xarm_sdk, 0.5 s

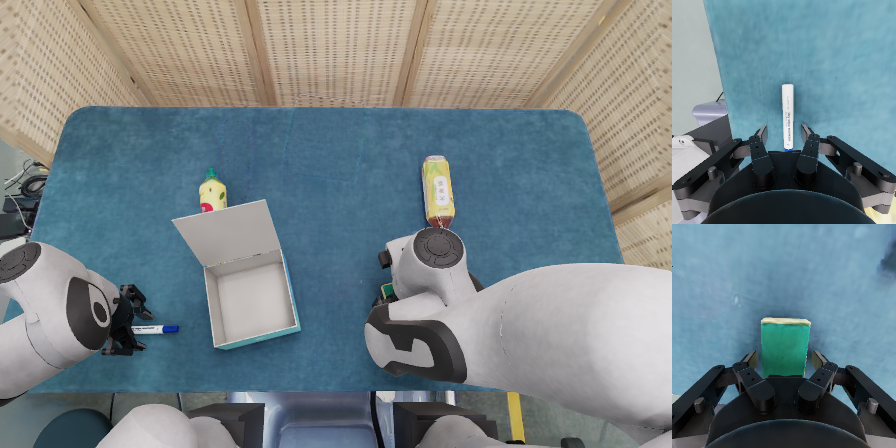R 285 -164 23, -10 -3 -99, 28 -96 0, 85. L 236 389 28, -19 -11 -98, 98 2 -19, 53. Camera 158 -5 856, 36 -1 -93, -1 -100 1
right.set_servo_cartesian([284.6, -163.8, 23.1, 180.0, 5.9, 16.0])
right.set_gripper_position(846)
left.set_servo_cartesian([235.6, 388.6, 28.1, -168.9, 5.7, 92.4])
left.set_gripper_position(528)

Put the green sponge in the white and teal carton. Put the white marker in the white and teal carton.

right.set_servo_cartesian([291.5, -162.6, 19.6, 179.8, 6.0, 14.5])
right.set_gripper_position(407)
left.set_servo_cartesian([239.0, 387.1, 22.4, -169.2, 5.3, 93.3])
left.set_gripper_position(89)
